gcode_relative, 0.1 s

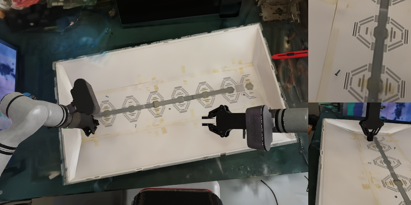R 278 -102 108, 11 75 -66, 99 0 16, 13. L 285 251 38, 7 -19 -98, -94 -34 0, 3. Camera 152 14 867, 24 5 -97, 0 -100 -5

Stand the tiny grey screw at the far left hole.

T2 G91 G1 X-0.4 Y0.2 Z-0.5 A0.0 B0.0 C0.0 S0.0
